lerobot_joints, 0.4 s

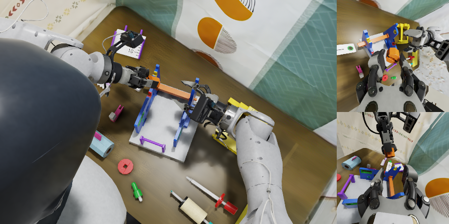R joints -24 -56 5 -60 -79 -38 -62, 446 -18 221, -7 100 3, 92 5 38, 51. L joints -10 -35 23 -122 -49 26 2, 418 64 236, 49 -56 -66, -14 -80 58, 35. Camera 113 -203 1105, 28 19 -94, 55 -83 0
{"right_j1.pos": -23.9, "right_j2.pos": -55.9, "right_j3.pos": 4.7, "right_j4.pos": -59.7, "right_j5.pos": -78.8, "right_j6.pos": -37.9, "right_j7.pos": -61.6, "right_grip.pos": 42, "left_j1.pos": -9.7, "left_j2.pos": -34.7, "left_j3.pos": 23.0, "left_j4.pos": -122.4, "left_j5.pos": -49.1, "left_j6.pos": 26.0, "left_j7.pos": 2.2, "left_grip.pos": 29}

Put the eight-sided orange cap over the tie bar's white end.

{"right_j1.pos": -21.5, "right_j2.pos": -62.5, "right_j3.pos": 2.0, "right_j4.pos": -51.3, "right_j5.pos": -85.1, "right_j6.pos": -37.3, "right_j7.pos": -71.0, "right_grip.pos": 42, "left_j1.pos": -9.8, "left_j2.pos": -34.6, "left_j3.pos": 23.0, "left_j4.pos": -122.5, "left_j5.pos": -49.2, "left_j6.pos": 26.1, "left_j7.pos": 2.2, "left_grip.pos": 0}
